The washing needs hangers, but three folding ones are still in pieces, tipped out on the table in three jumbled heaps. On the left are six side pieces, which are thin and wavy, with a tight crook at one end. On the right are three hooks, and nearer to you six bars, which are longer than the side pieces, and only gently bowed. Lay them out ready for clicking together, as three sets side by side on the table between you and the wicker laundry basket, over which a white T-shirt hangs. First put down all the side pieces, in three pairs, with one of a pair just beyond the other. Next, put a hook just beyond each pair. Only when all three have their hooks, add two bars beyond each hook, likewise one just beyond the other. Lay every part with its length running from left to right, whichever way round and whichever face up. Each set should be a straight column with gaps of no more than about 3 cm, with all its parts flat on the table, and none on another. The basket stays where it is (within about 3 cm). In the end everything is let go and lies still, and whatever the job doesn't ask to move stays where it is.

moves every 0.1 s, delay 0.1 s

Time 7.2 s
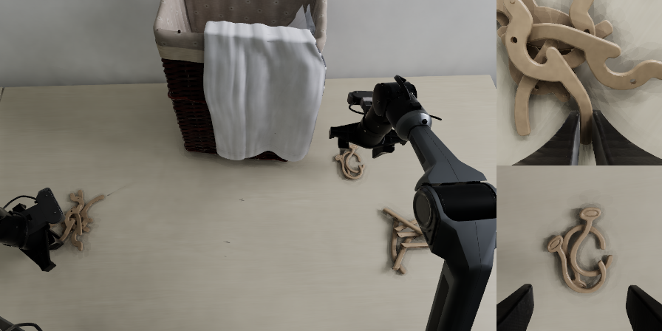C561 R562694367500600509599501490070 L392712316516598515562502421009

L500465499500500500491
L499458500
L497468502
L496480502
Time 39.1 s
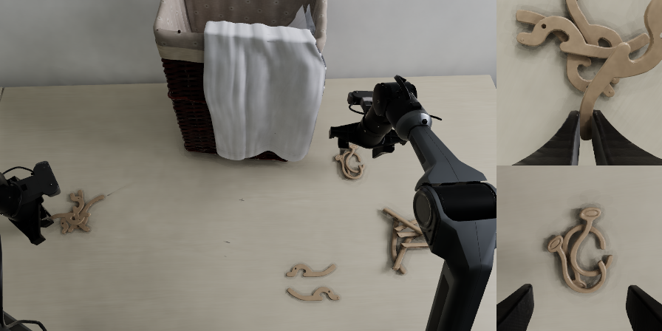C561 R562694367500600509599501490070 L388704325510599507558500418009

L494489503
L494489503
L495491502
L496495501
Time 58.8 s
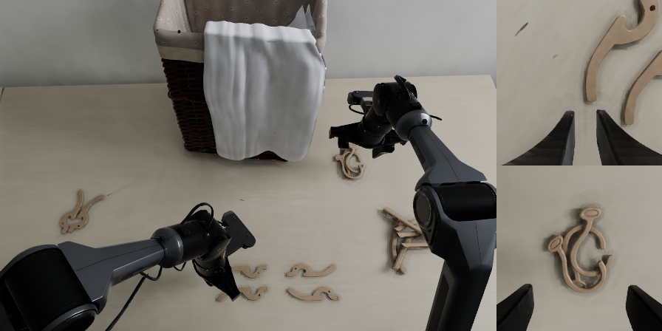C561 R562694367500600509599501490070 L481704299500600498564499423016

L462485523501500500518
L460490522502501501518
L460492522502501501510
L459494523
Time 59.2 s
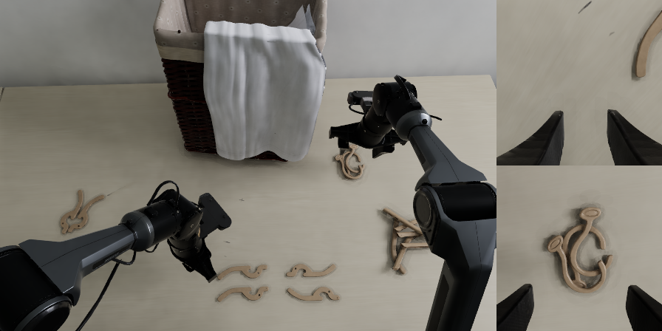C561 R562694367500600509599501490070 L468700307500600499564499423033

L459495524
L459495523
L459495524502501501500
L458496524502502501500
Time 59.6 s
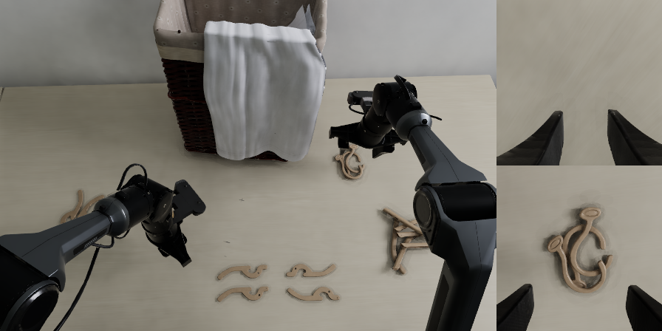C561 R562694367500600509599501490070 L457700313500600499564499424033

L459496524502502501500
L460496525502502501500
L460496526
L460497525
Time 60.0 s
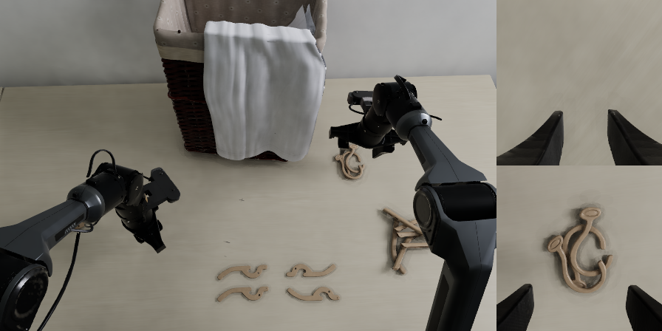C561 R562694367500600509599501490070 L443699321500600501564500423033

L459498524501501502500
L458498523
L458498522
L458498522
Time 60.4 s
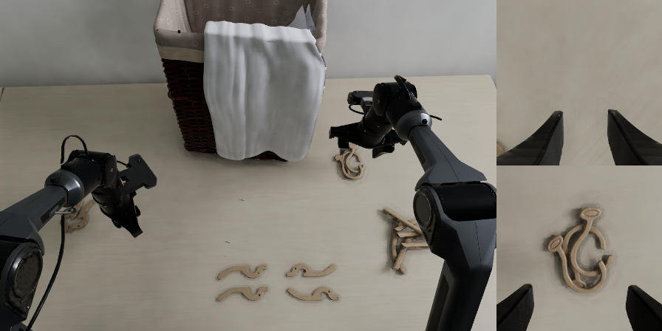C561 R562694367500600509599501490070 L432700328500600502563502423033

L459498522500501502500
L461498521
L471498514
L475497511
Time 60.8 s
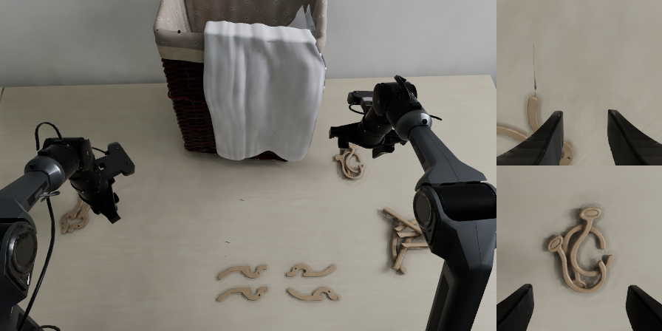C561 R562694367500600509599501490070 L419700336499600503563503422033

L478497509
L478497509
L480498508
L483498506
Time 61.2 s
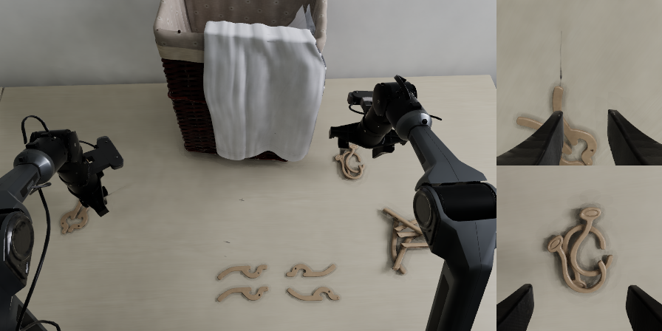C561 R562694367500600509599501490070 L414700338499600503563503422033

L486498505
L487497504
L487497504
L487497504
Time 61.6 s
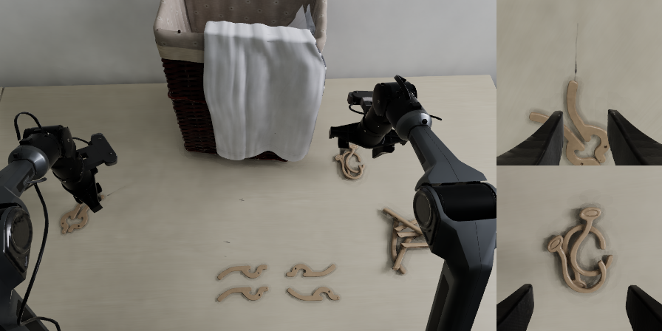C561 R562694367500600509599501490070 L411700341499600503562503422033

L488497503
L491497501
L493497500
L494497499
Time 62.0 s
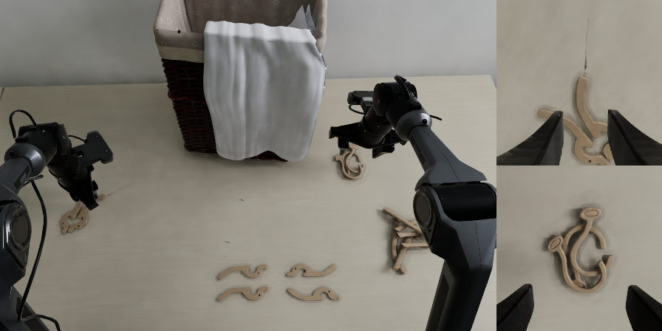C561 R562694367500600509599501490070 L409700342499600503562503422033

L495497499
L495497499
L495498499
L496498500
L497499500
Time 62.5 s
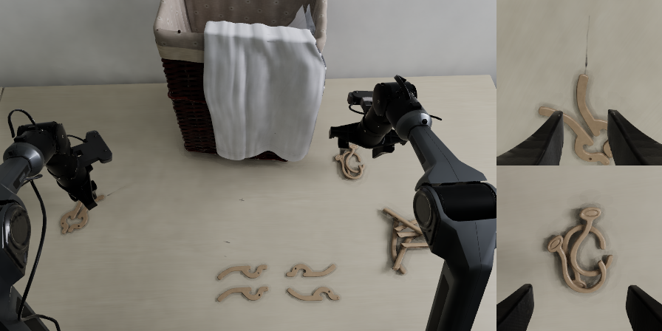C561 R562694367500600509599501490070 L408700341499600502563502422033

hold
hold
hold
hold
L499512500501500500489
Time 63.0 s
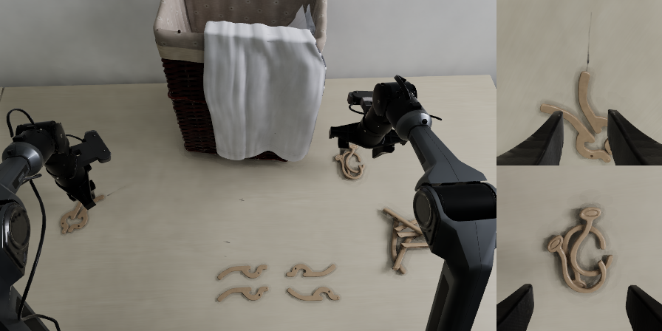C561 R562694367500600509599501490070 L408699341498600502563503422033

L499524500501500500489
L499535500501500500493
L500539501
L500530501
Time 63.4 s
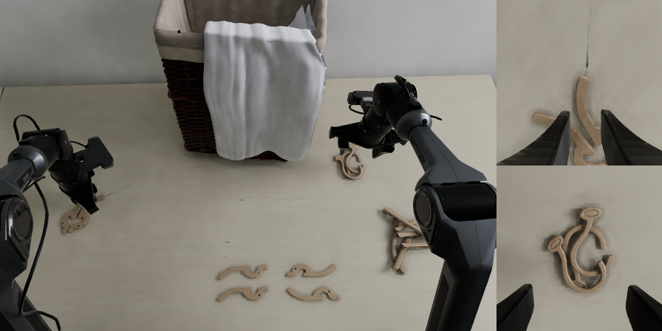C561 R562694367500600509599501490070 L408707341499600501563502422023

L500520501
L500511501
L500507501
L500505501
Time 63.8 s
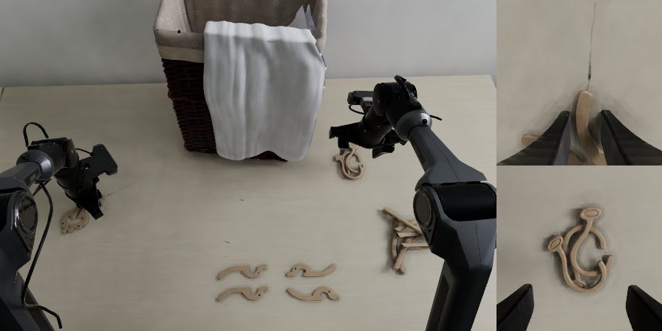C561 R562694367500600509599501490070 L408713341499600501563502422022

L500505500
L500504500
L500504500
L500504500501500501487
L500504500501500501487
L501503500500500500493
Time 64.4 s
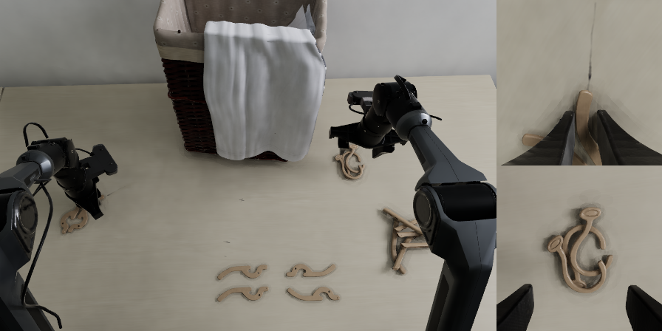C561 R562694367500600509599501490070 L407713341499600502563502422013

L501503501
L500503501500501500489
L500503501500500500489
L501490500500500500492
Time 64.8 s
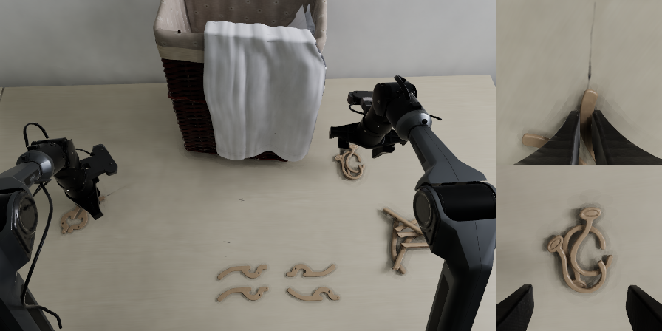C561 R562694367500600509599501490070 L407713341498600502563502422009

L501477500500500500492
L501466499500501500492
L500456500
L500463500
L501475500
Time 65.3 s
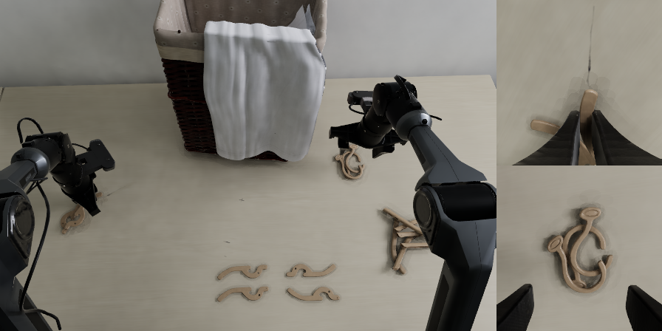C561 R562694367500600509599501490070 L407705341498600502562503422009

L501484499
L501487499
L501487500
L501487500
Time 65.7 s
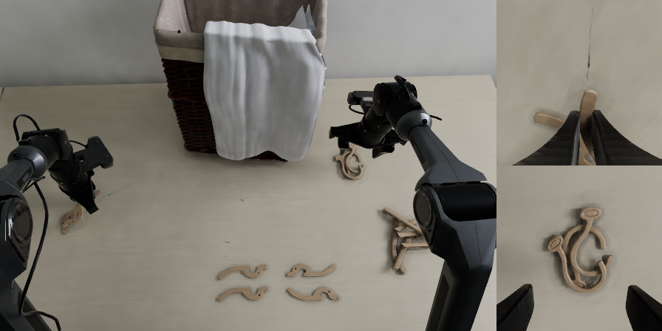C561 R562694367500600509599501490070 L407705341498600502562502422009

L500489501
L500493501
L500496500
hold
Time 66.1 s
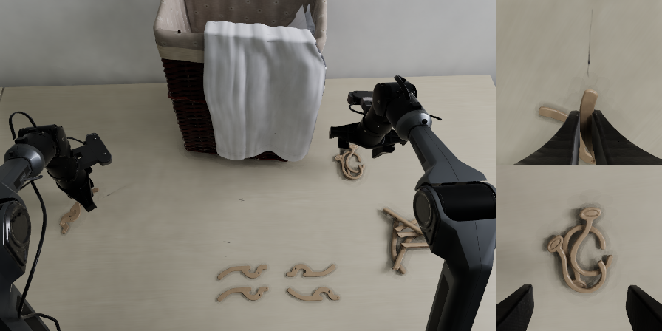C561 R562694367500600509599501490070 L407702341498600502562503422009

hold
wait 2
L511501490500505500492
L522501480500511500492
L528503475500514500492
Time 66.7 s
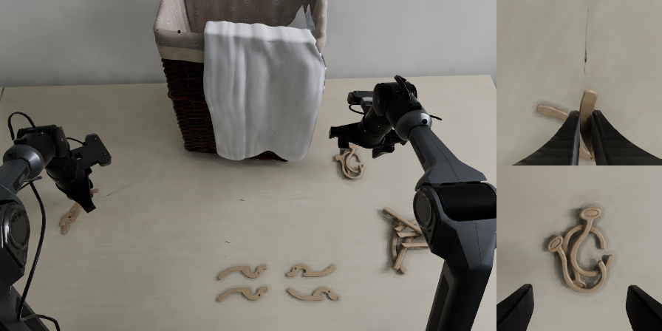C561 R562694367500600509599501490070 L408701339498600502560502420009

L532504474501517500492
L533504473501518500492
L531503474501517500492
L532503474501517500492
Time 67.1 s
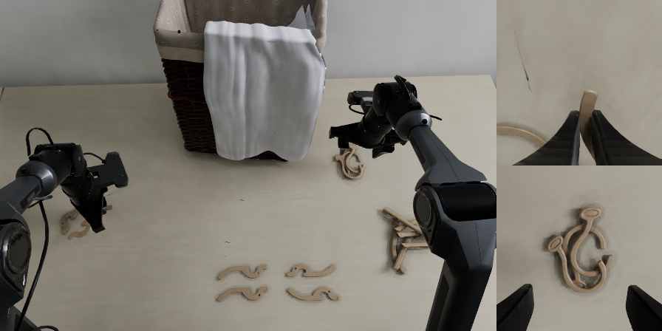C561 R562694367500600509599501490070 L419701330499600501545502411009

L533503473501517500492
L531504474501516500492
L531504473501516500492
L532503472501517500492
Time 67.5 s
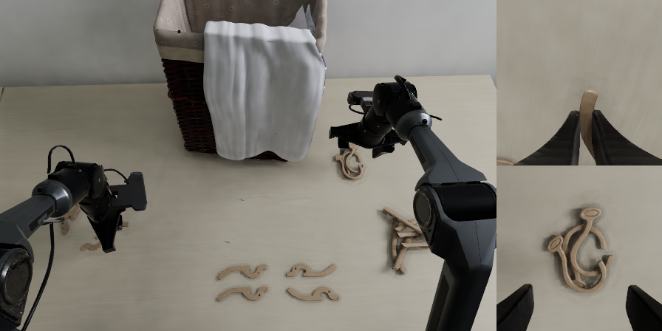C561 R562694367500600509599501490070 L429701321499600502527502404009

L531503473501516500492
L531503473501517500492
L532504472500517500492
L531504473500516500492
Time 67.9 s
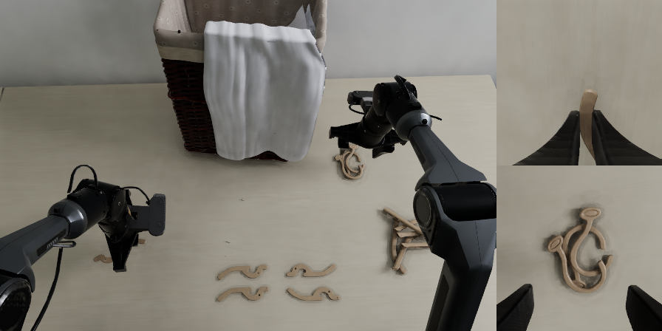C561 R562694367500600509599501490070 L441701311500600502506502400009

L531504472500516499492
L531503471501516499492
L530503472501516499492
L531504471500516499492
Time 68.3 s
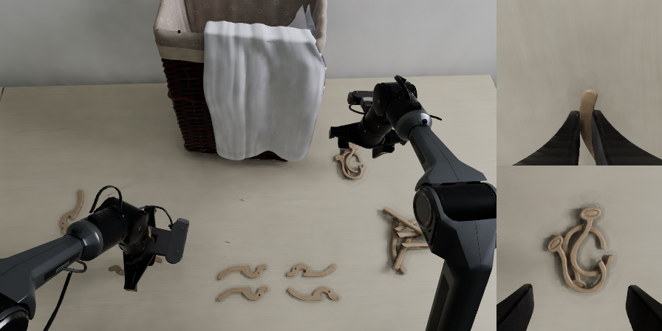C561 R562694367500600509599501490070 L450702303500600502488502401009

L532505470500515500492
L531506471500514500492
L528510473500512499492
L524514477500511499492
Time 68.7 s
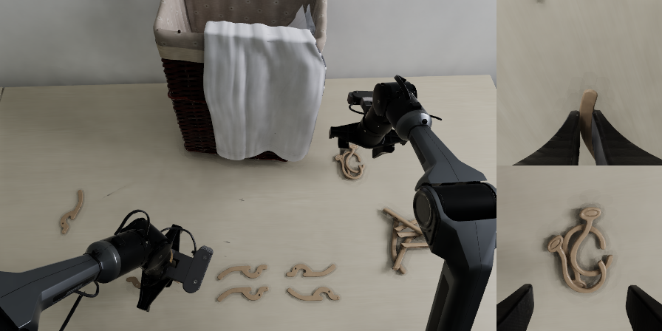C561 R562694367500600509599501490070 L460702295501600502470502405009

L520516480500509500492
L516516482499507500492
L511514486499505501492
L505515491
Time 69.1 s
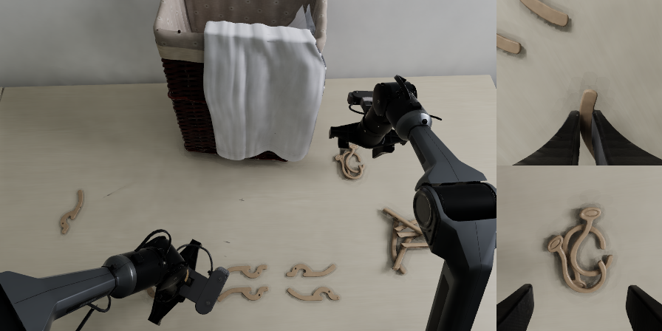C561 R562694367500600509599501490070 L468705289502600503459504409009

L502516495
L500517497
L499516497
L498515497
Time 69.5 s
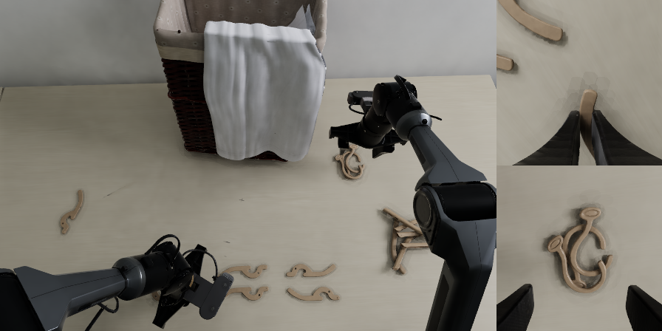C561 R562694367500600509599501490070 L469708288502600503457504410009

L498514497
L498513497
L498511497
L498509496
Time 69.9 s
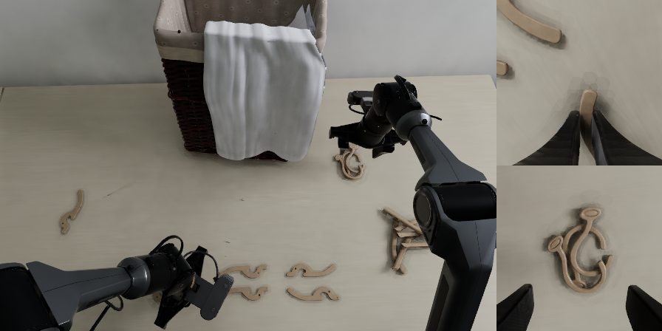C561 R562694367500600509599501490070 L469711288502600503457504410009

L497508496
L497507496
L497507496
L497506497499499501514
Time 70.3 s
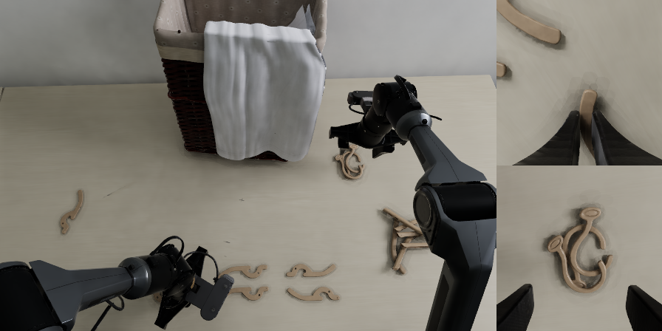C561 R562694367500600509599501490070 L469712288503600503457504410009

L497506496499499501508
L498504497499499501505
L499502498
hold
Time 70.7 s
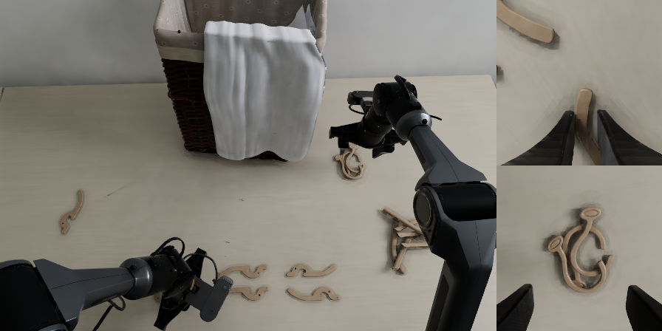C561 R562694367500600509599501490070 L469713287502600502458503409017

hold
hold
L496479502500498500500
L492458504500495500500
L482455512500488500500
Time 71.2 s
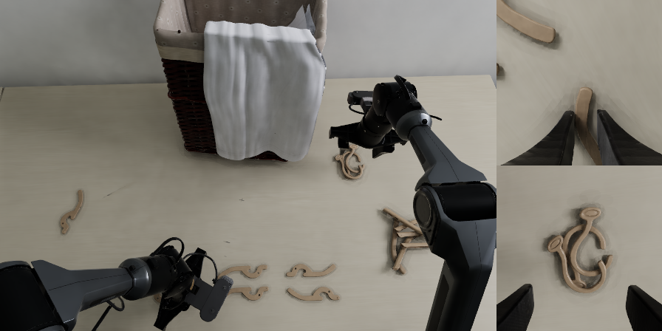C561 R562694367500600509599501490070 L468709288502600503458503409017

L474463519500481500500
L479478516500484500500
L477486518500483499517
L474490522501480499517
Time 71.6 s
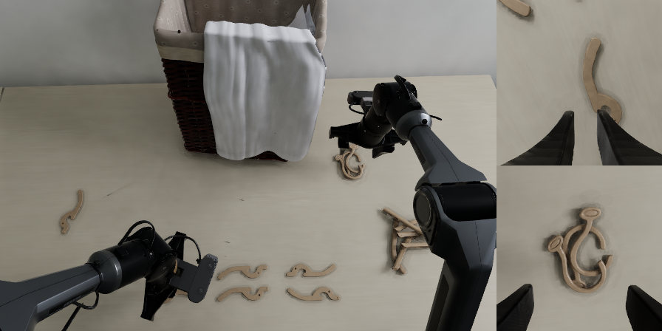C561 R562694367500600509599501490070 L461701292500600502473502404020

L469492527501476499509
L468493527501475499500
L467494528501475499500
L467495528501474499500
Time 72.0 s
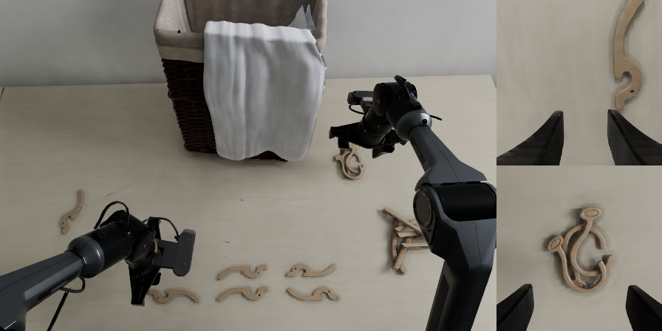C561 R562694367500600509599501490070 L451700299500600503498503400033

L466496527501474500500
L466497526500474500500
L466497526500475500500
L465497526500475500500
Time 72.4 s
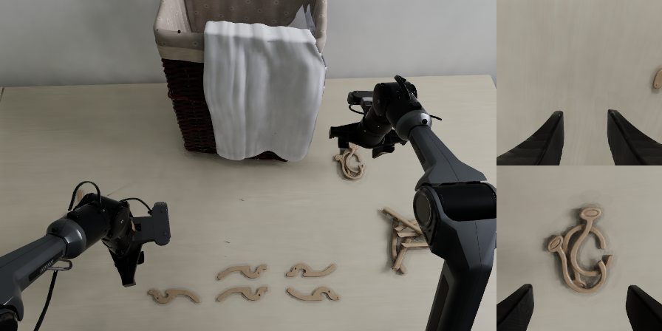C561 R562694367500600509599501490070 L440700308500600504527504404033

L465497526500475500500
L464497526500474500500
L464497526500474500500
L464497526499474500500
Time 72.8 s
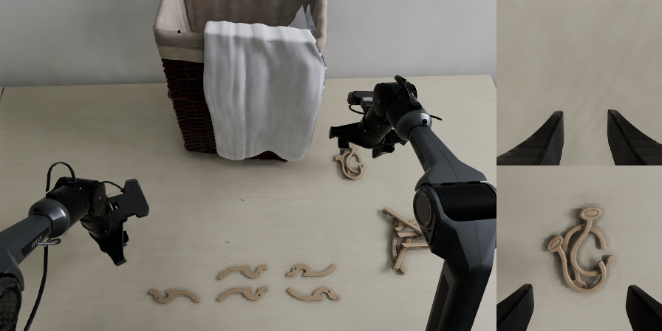C561 R562694367500600509599501490070 L429700316499600503553504415033

L464497525499475500500
L464497525500475500500
L464497525500474500500
L464497525500474500500
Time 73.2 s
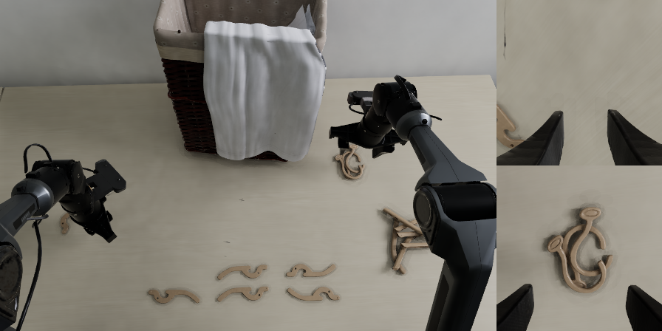C561 R562694367500600509599501490070 L418700324498600502575503433033

L475496517500482500500
L477496514500484500500
L478496514500485500500
L477496515500485500500
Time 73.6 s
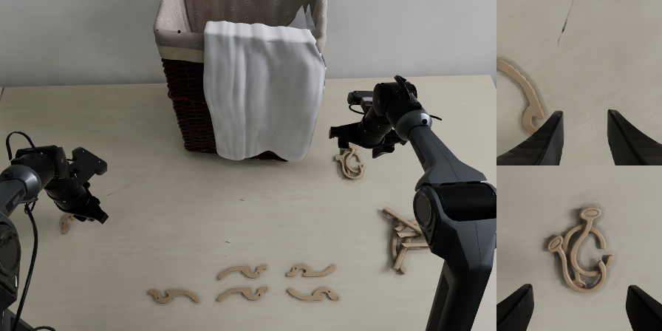C561 R562694367500600509599501490070 L409700331498600502588503453033

L482496510500489500500
L485496508500491500500
L486496507500491500500
L486496508500491500500
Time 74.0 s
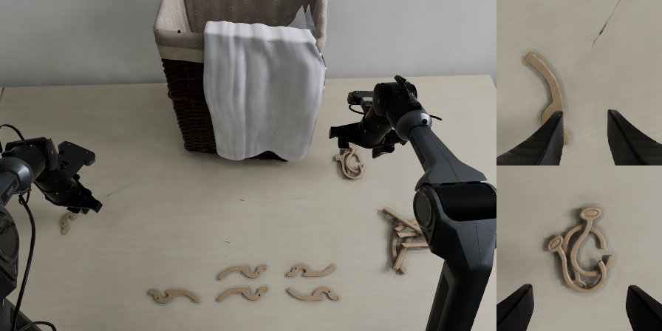C561 R562694367500600509599501490070 L405700334498600501592503462033

L487496507500492500500
L488496506500493500500
L489495506500494500500
L489495506500494500500
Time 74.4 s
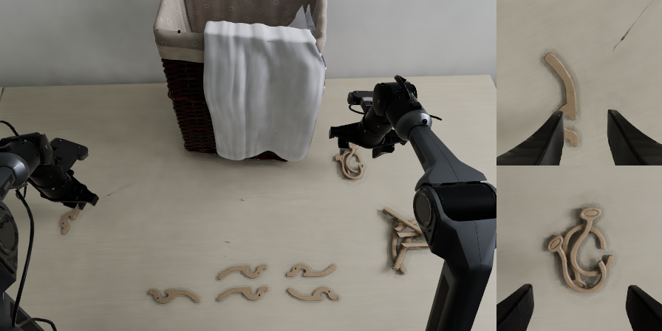C561 R562694367500600509599501490070 L402701336498600501595503469033

L490495505500494500500
L492496503500495500500
L494496502
L495496501
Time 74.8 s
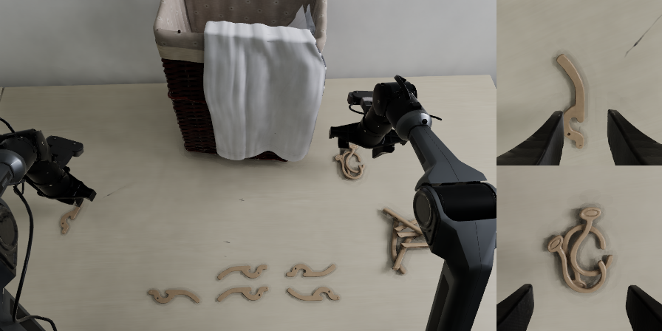C561 R562694367500600509599501490070 L400701337498600501597503474033

L496495501
L496495501
L496495501
L496496500
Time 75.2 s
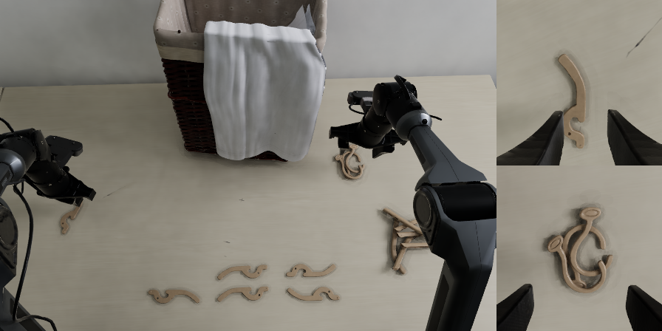C561 R562694367500600509599501490070 L399700337498600501597502475033

L498497500
L499498500
L500498501
L500498501
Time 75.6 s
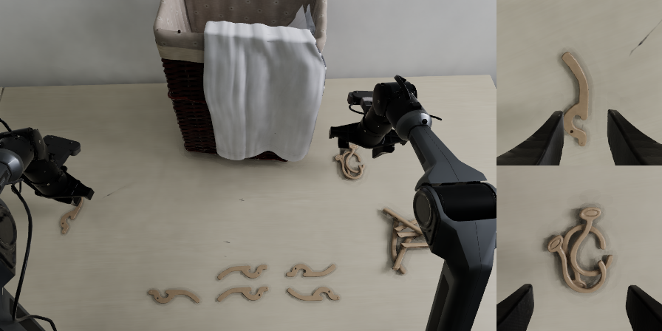C561 R562694367500600509599501490070 L399700337498600500597502476033

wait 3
L500511501501501500489
L500523501501502500489
L500534501501502500494
L500542500
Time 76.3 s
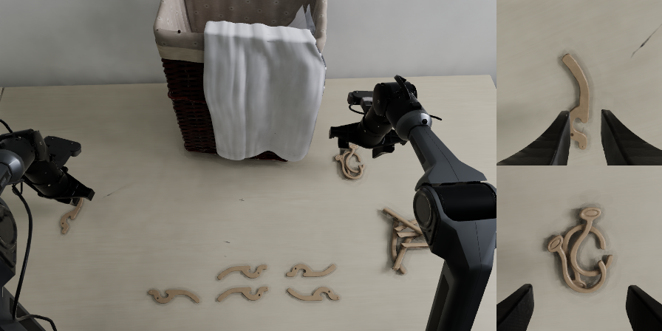C561 R562694367500600509599501490070 L399704338497600501597503475023

L500535499
L500526499
L500516499
L500512499
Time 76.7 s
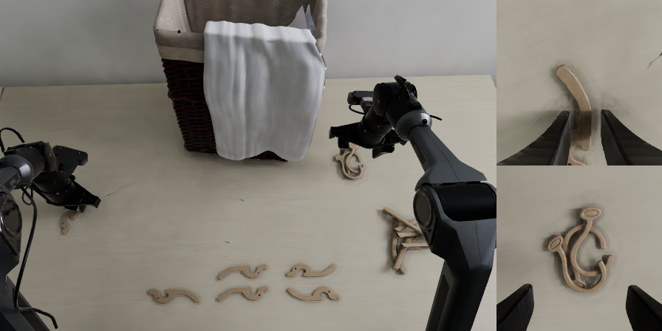C561 R562694367500600509599501490070 L399711338498600501597503475023

L500509498
L500508498
L500507497
L501507497
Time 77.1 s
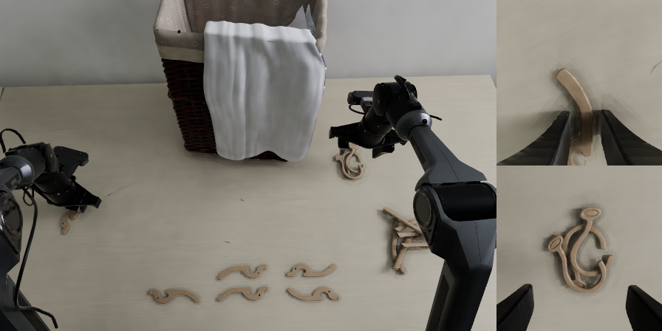C561 R562694367500600509599501490070 L398712338497600502597503475023

L501505498499501500486
L500503499499500500486
L501503498499500500493
L500503498
